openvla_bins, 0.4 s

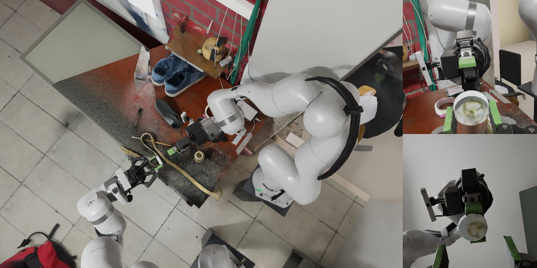R -127 83 1144, -84 52 -13, -1 23 97, 64. L -179 115 1140, 84 -53 13, 54 82 -19, 39. Camera 1373, 1 -23 -97

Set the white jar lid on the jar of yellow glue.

113 137 126 128 128 128 186 128 128 128 128 128 128 0
